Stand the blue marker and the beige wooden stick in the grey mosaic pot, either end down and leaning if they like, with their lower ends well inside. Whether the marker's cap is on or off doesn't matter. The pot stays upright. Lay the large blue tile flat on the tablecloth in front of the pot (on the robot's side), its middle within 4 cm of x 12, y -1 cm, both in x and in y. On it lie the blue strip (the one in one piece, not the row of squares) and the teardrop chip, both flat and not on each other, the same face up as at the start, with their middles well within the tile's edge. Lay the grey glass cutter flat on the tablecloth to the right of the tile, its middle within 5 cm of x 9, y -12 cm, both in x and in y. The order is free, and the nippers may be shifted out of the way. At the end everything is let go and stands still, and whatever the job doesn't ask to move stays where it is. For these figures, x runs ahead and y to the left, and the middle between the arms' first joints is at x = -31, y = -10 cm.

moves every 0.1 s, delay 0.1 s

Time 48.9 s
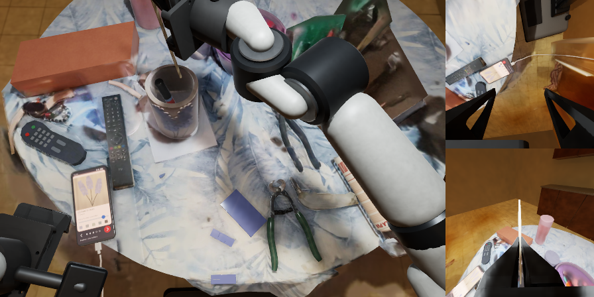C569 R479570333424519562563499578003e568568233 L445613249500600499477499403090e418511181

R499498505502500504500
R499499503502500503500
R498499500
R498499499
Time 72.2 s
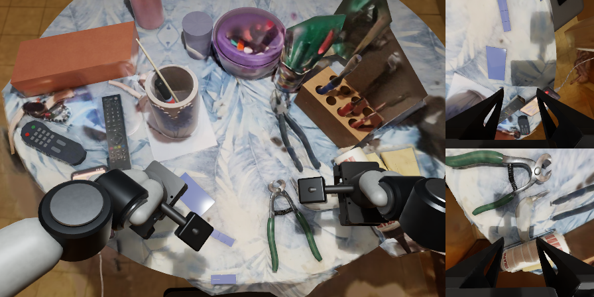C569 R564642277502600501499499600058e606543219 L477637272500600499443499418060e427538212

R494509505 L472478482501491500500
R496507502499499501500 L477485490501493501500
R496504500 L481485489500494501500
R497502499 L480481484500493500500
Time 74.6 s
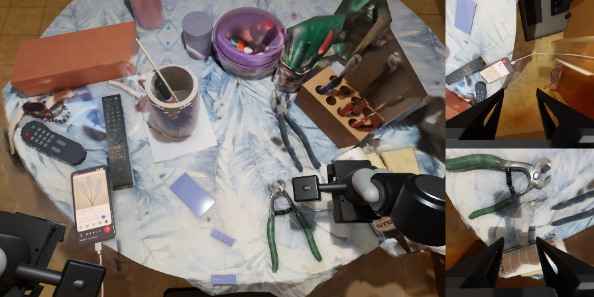C569 R563644279501600501498499600058e604544220 L444613250499600499477499403060e418511181

L504498499
L503498499
L503498499
L503498499
L503498499
L503498499
L503498500
hold
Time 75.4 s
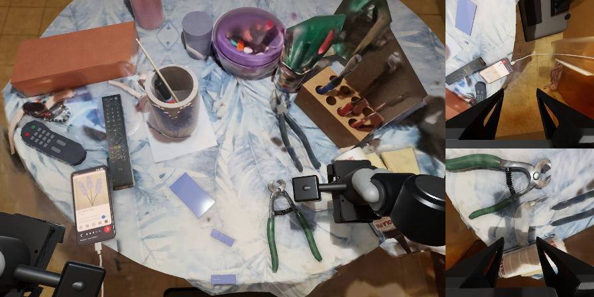C569 R563644279501600501498499600058e604545220 L445613250500600499476499403060e418511181

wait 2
R500504500
R500507501
R500513502500502500500
R499517503
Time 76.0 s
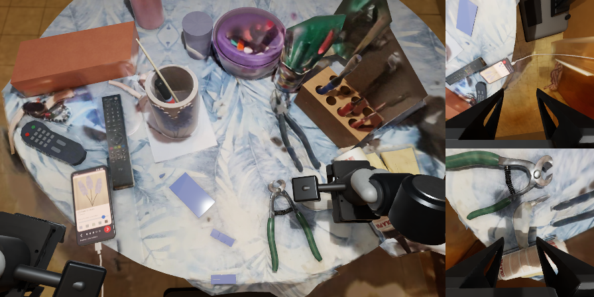C569 R563647279501600500499500600058e603546221 L445613250500600499476499403060e418511181

R499512502
R498510501501501500500
R499509503
R500511502501502500500
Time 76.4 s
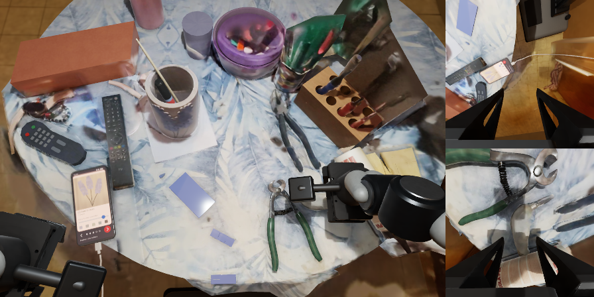C569 R563652280501600500500500600058e602550221 L445613250500600499476499403060e418511181

R500509501
R500504502
R499503502
R500504502
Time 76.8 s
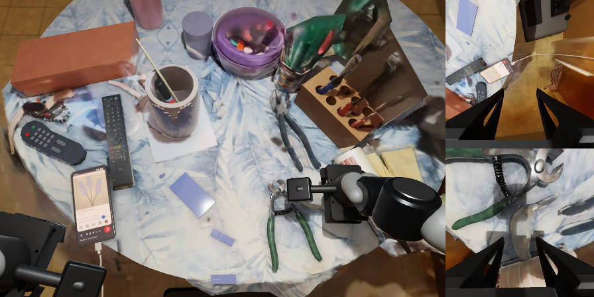C569 R563654280501600500502500600058e601552221 L445613250500600499476499403060e418511181

R500506501
R500506501
R499504502
R499503502
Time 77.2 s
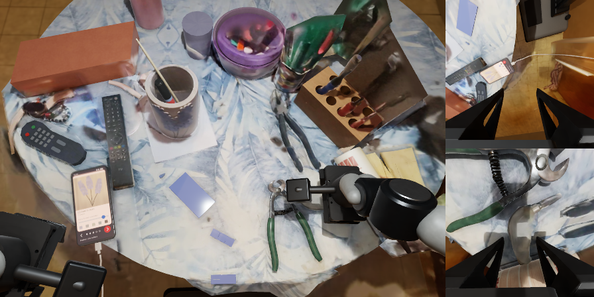C569 R563656279501600500502500600058e600553222 L445613250500600499476499403060e418511181

R499502502501500500494
R500501502501500500494
R500500502501500500488
R500499502501500500488
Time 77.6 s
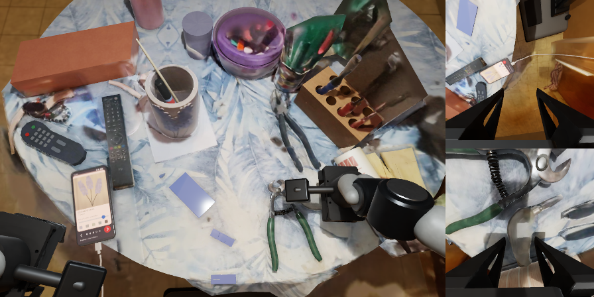C569 R563657280501600500502500600048e600553222 L445613250500600499476499403060e418511181

R500500501501500500488
R500500502501500500488
R500500501501500500488
R500499502501500500494
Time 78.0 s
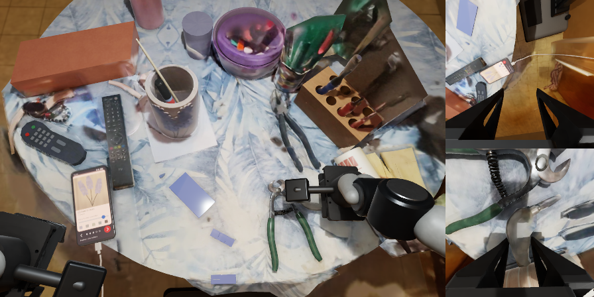C569 R563657280501600500502500600040e600553222 L445613250500600499476499403060e418511181

R500500501501500500494
R500500501501500500494
R500500501501500500504
R500500501
hold
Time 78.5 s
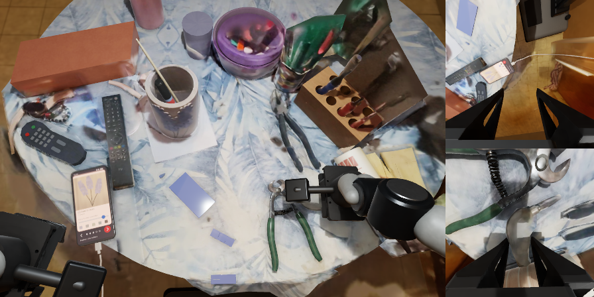C569 R563657280501600500502500600040e600553222 L445613250500600499476499403060e418511181

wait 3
R499498500
R498497500
R497491501
R494484501
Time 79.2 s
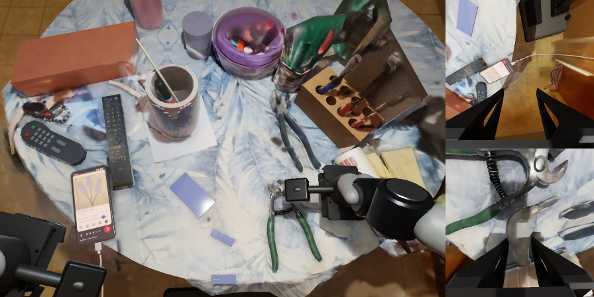C569 R562656280500600501501499600040e600552222 L445613250500600499476499403060e418511181

R493479501500497500500
R494478501500494499500
R489483500499490499500
R484488501499486499500
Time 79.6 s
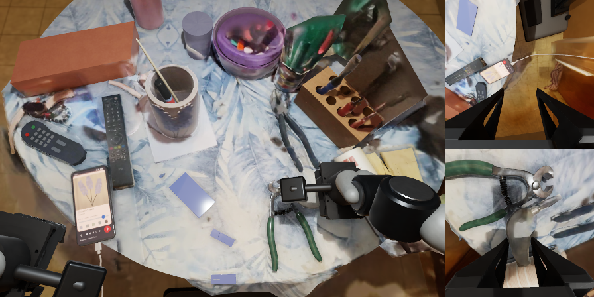C569 R558650280501600500494500600040e600549223 L445613250500600499476499403060e418511181

R479493502500482500500
R474495502500481500500
R475497501500481499500
R476498502500480499500
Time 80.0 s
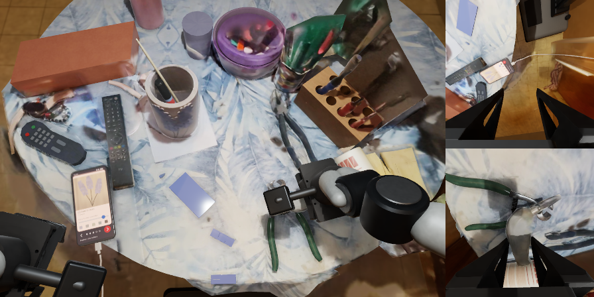C569 R548648279500600501468499595040e597547225 L445613250500600499476499403060e418511181

R476497502500480500500
R476497502500481499500
R476497502500481499500
R475498501500480499500
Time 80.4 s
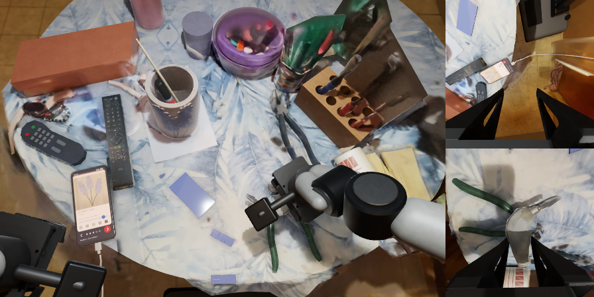C569 R538648279499600500443499582040e593547228 L445613250500600499476499403060e418511181

R476498501500480499500
R477498501500480499500
R486497502500488499500
R488498502500490499500
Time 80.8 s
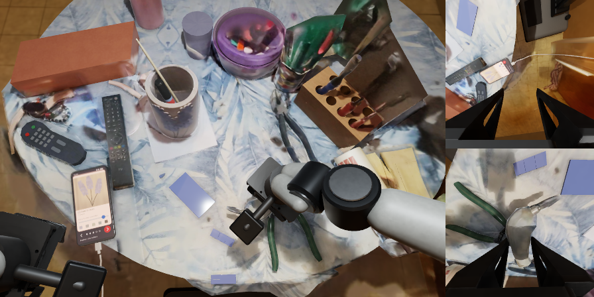C569 R528648279498600500425499566040e588547231 L445613250500600499476499403060e418511181

R489499501500489498500e493504503
R487499501501489499500
R490499501500493500500
R491502499499494500500
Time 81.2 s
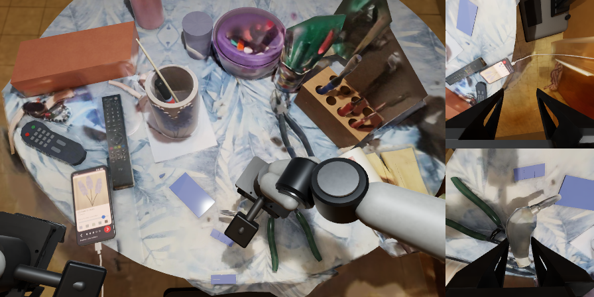C569 R524647280499600501416499555040e585548232 L445613250500600499476499403060e418511181

R494502501500495499500
R494501501500495499500
R493501500500495500500
R495501501500496499500
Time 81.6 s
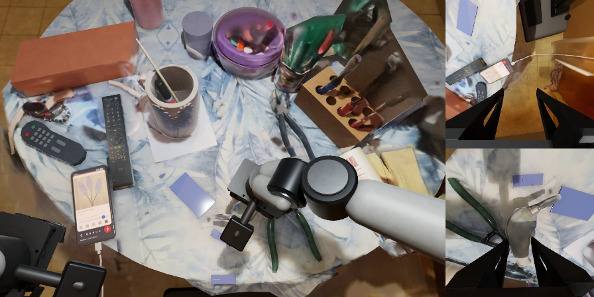C569 R522648280500600501412499548040e582549233 L445613250500600499476499403060e418511181

R496502501500497499500
R495503501500497500500
R496503500
hold
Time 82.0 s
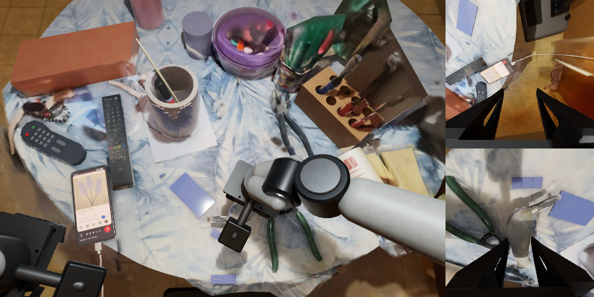C569 R521650280500600500411500546040e581549233 L445613250500600499476499403060e418511181

hold
hold
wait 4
R500502501
R500505501
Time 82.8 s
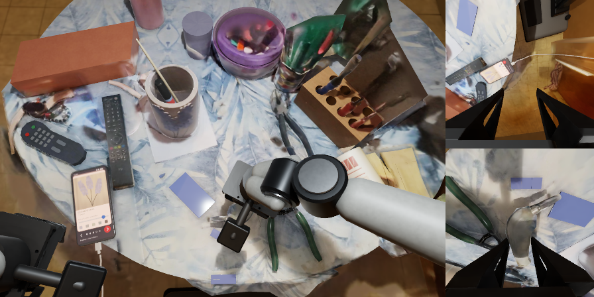C569 R521650280500600501411500546040e580550233 L445613250500600499476499403060e418511181

R499509499
R498510498
R498508499
R498504500
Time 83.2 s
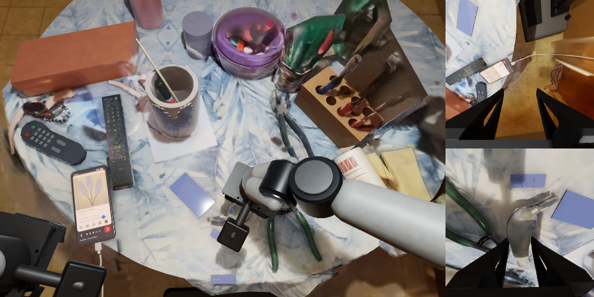C569 R521653280501600501411500546040e579552233 L445613250500600499476499403060e418511181

R498503500
R498504500
R498506499
R499506499
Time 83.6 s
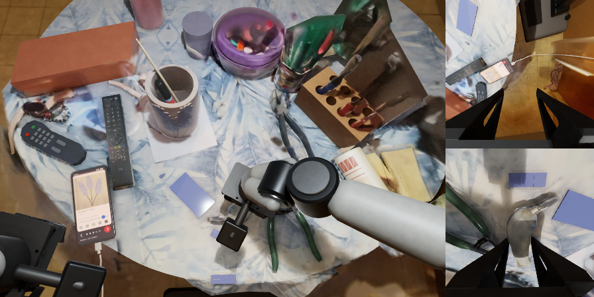C569 R521655280501600501411500546040e578553233 L445613250500600499476499403060e418511181

R498504499
R498503500
R498502500500499500515
R499501499500499500515
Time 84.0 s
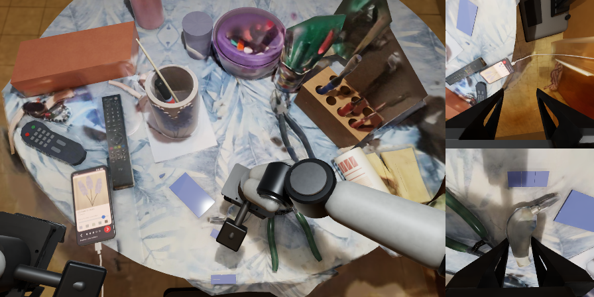C569 R520656280501600501411500545044e578554233 L445613250500600499476499403060e418511181

R499500499500500500510
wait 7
R501497500
R501493500
R499486498500498500500
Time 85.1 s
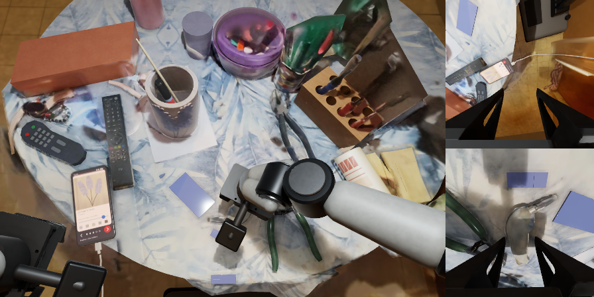C569 R519655280500600501410500545053e578553233 L445613250500600499476499403060e418511181

R501481496
R498480487501495500511
R496483478501492499511
R494491470500489499506
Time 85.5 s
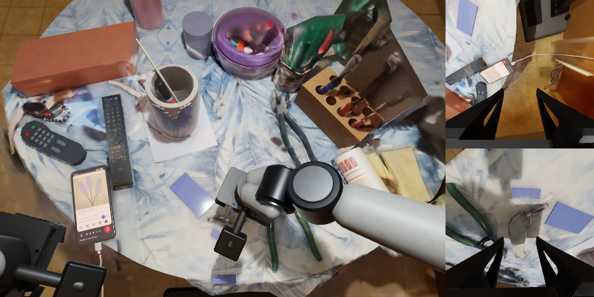C569 R517648274499600501407499537063e581549233 L445613250500600499476499403060e418511181

R493496469500489499500
R494498472500490499500
R493499472500489500500
R492499472501488500500
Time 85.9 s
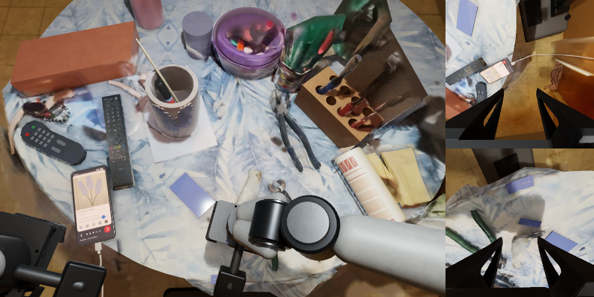C569 R514647260500600500403500523064e583547232 L445613250500600499476499403060e418511181

R492499472501489500500
R494499482501493500500
R495498489501495500500
R495499488501495500500
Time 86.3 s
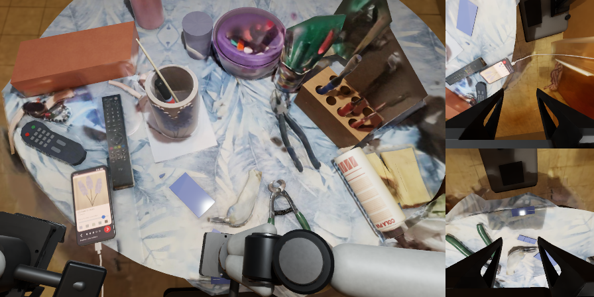C569 R511648250500600500401500510064e584546232 L445613250500600499476499403060e418511181

R495500485501494500500
R495499488500495500500
R495498492501496500500
R497499494501497500500
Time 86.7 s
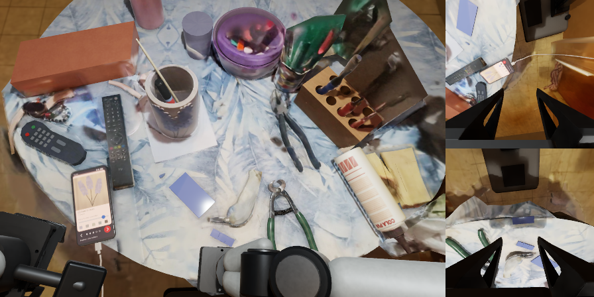C569 R510648246500600500400500505064e583546232 L445613250500600499476499403060e418511181

R497499494
R498499496500498500500
R498499495
R498500494501497500500
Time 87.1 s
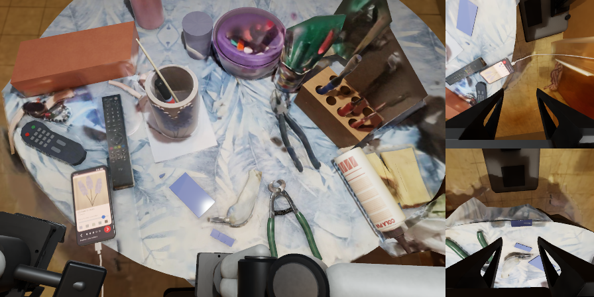C569 R509648244500600500400500503064e583546232 L445613250500600499476499403060e418511181

R498500494501497500500
R498499496
R498499499
hold
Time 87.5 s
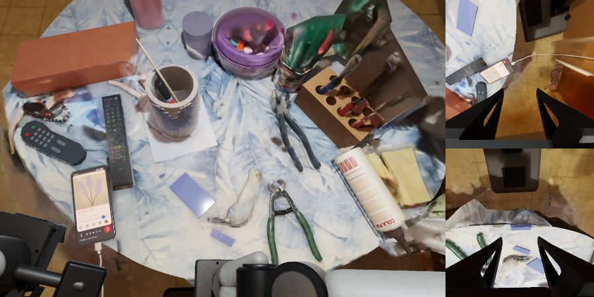C569 R509648242500600500400500500064e583546232 L445613250500600499476499403060e418511181

hold
hold
R500502500
R500505501
R500512500
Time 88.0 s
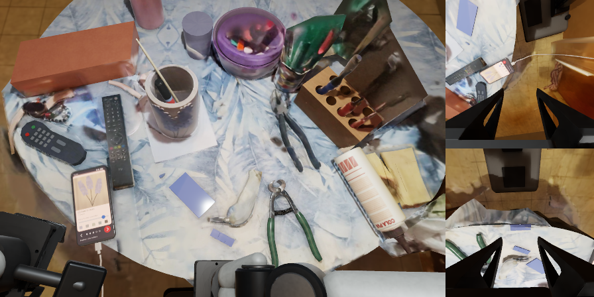C569 R508648242500600501400500500064e582547232 L445613250500600499476499403060e418511181

R500517500
R500513496
R498511496
R498511499
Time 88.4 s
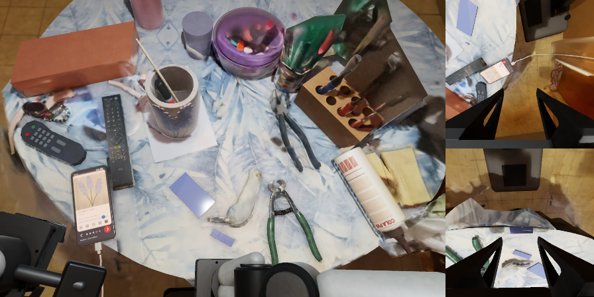C569 R508653243500600501400500500064e581549232 L445613250500600499476499403060e418511181

R499511498
R499507498
R498506498
R499507498
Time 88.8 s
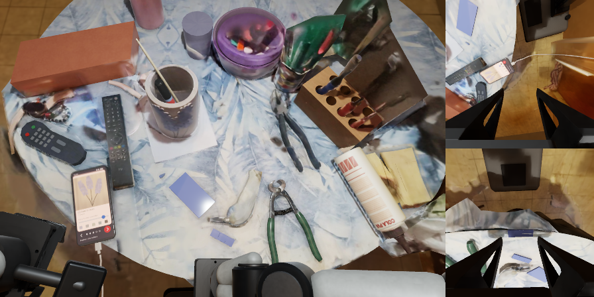C569 R508655243500600501400500500064e580551232 L445613250500600499476499403060e418511181

R500506498
R500506498
R499506499
R499505498
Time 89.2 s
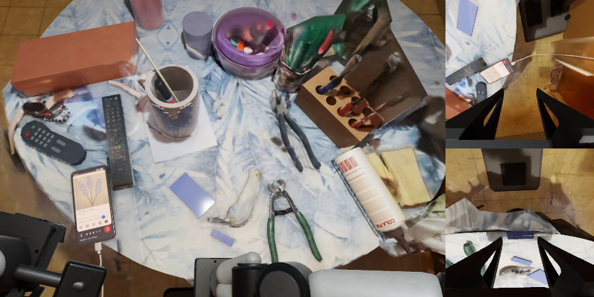C569 R508658243500600502400500500064e580552232 L445613250500600499476499403060e418511181

R499505498
R500504498
R500503497
R499502497
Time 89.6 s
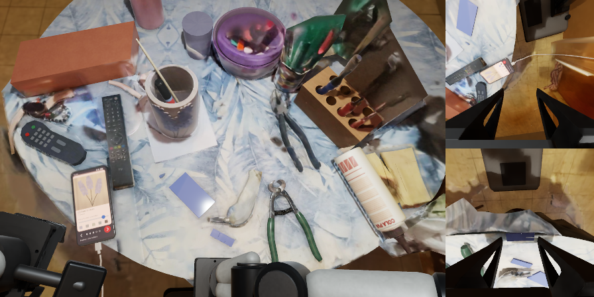C569 R508658243500600502400500501064e579553232 L445613250500600499476499403060e418511181

R499502497
R500502497
R500502498
R499502498
R500502497
R500502497
R500502497
R499502498
R500502498
R500502498
R500502498
R500502498
R500502498499500500495
R500502498499500500495
R499502498499500501491
R499502498499500501491
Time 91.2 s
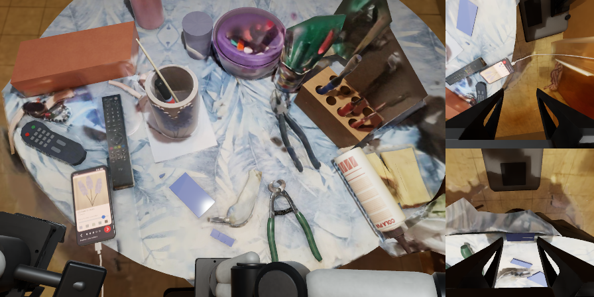C569 R508658243500600501400500500056e579553232 L445613250500600499476499403060e418511181

R499502498499500500491
R499500498499501501491
R499500498500501501491
R499500498500500500491
